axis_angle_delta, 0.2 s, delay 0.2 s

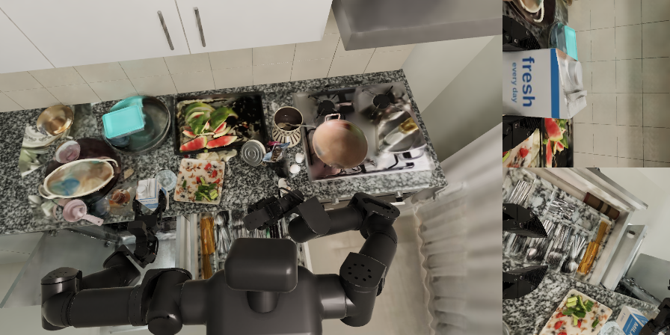R 259 11 205, 0 42 -91, 87 45 20, 43. L 388 419 171, 99 6 -13, 6 -100 -1, 69. Camera 33 12 1262, 38 0 -93, -3 -100 -2

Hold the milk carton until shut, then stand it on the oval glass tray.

right position: 0.0 0.0 0.0; rotation: -0.01 -0.99 -0.11 0.1; gripper: 4.4
left position: 2.6 4.7 0.5; rotation: 0.12 -0.31 0.94 2.2; gripper: 2.8
